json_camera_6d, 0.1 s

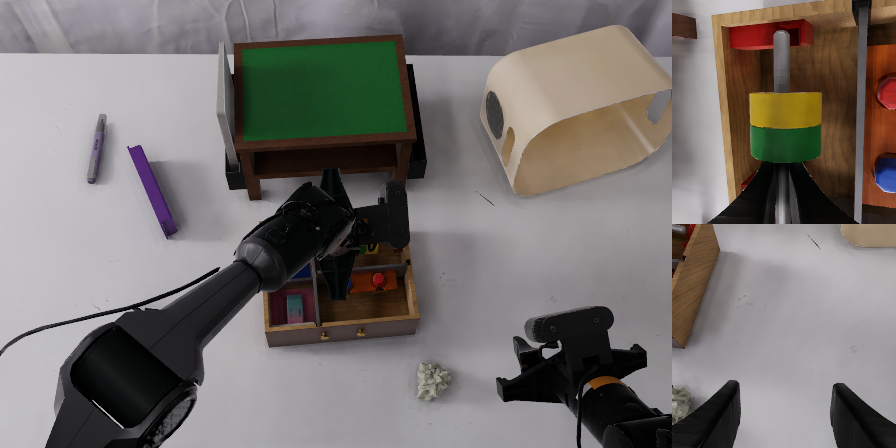R 243 139 864, -17 -29 94, 97 -20 11, 50. L 9 19 984, 13 10 99, 6 99 -11, 7. Camera 972, 0 -45 -89
{"right": {"position": [0.243, 0.139, 0.864], "rotation": [-0.161, -0.935, -0.316, 0.973, -0.204, 0.109], "gripper": 0.050}, "left": {"position": [0.009, 0.019, 0.984], "rotation": [0.989, -0.070, -0.127, 0.055, 0.992, -0.113], "gripper": 0.007}}

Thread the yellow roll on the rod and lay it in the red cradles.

{"right": {"position": [0.243, 0.139, 0.864], "rotation": [-0.159, -0.936, -0.315, 0.973, -0.202, 0.109], "gripper": 0.050}, "left": {"position": [0.011, 0.021, 0.988], "rotation": [0.989, -0.069, -0.128, 0.054, 0.992, -0.114], "gripper": 0.000}}
